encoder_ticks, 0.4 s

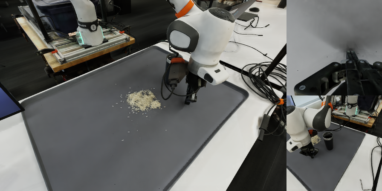R joints 0 58 7 -69 -8 127 -26, 750 59 14, -1 -1 -100, -58 81 0, 2. Camera 921 -353 463, -52 46 -72, 65 76 2
2046,2712,2124,1258,1958,3498,1748,2

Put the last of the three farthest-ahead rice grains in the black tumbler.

2054,2539,2120,1124,1984,3461,1902,0
